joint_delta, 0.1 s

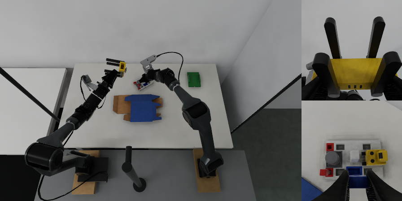R joints 27 127 -107 7 42 -14, 496 14 106, 44 30 -85, 58 -81 2, 23. L joints -15 72 -32 25 -52 -89, 346 155 330, 81 -55 22, -38 -21 90, 68. Camera -160 -27 1014, 48 1 -88, 3 -100 0

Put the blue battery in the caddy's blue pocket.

R497526491516496486487 L500500500500500500473
